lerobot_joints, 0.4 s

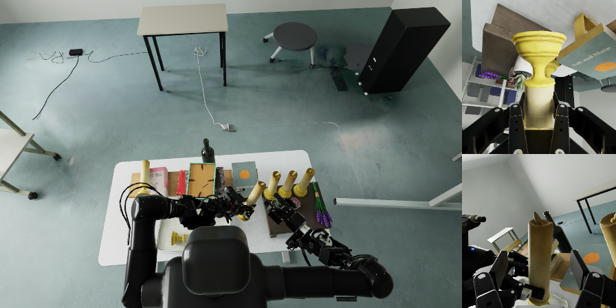R joints -16 -87 60 121 110 35 -36, 330 -233 361, 76 65 2, 58 -66 -47, 76. L joints -117 0 22 -96 41 3 18, 347 -157 272, 38 -68 -63, 84 54 -8, 41. Camera -82 -48 1383, 53 -2 -85, -4 -100 0
{"right_j1.pos": -16.5, "right_j2.pos": -86.5, "right_j3.pos": 59.7, "right_j4.pos": 120.5, "right_j5.pos": 109.7, "right_j6.pos": 35.5, "right_j7.pos": -35.6, "right_grip.pos": 87, "left_j1.pos": -116.9, "left_j2.pos": 0.2, "left_j3.pos": 21.8, "left_j4.pos": -95.5, "left_j5.pos": 40.6, "left_j6.pos": 2.8, "left_j7.pos": 17.8, "left_grip.pos": 47}

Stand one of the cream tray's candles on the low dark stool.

{"right_j1.pos": -16.5, "right_j2.pos": -86.3, "right_j3.pos": 59.7, "right_j4.pos": 120.6, "right_j5.pos": 109.7, "right_j6.pos": 35.6, "right_j7.pos": -35.5, "right_grip.pos": 87, "left_j1.pos": -116.5, "left_j2.pos": -0.1, "left_j3.pos": 19.8, "left_j4.pos": -96.9, "left_j5.pos": 42.6, "left_j6.pos": 3.7, "left_j7.pos": 20.9, "left_grip.pos": 0}
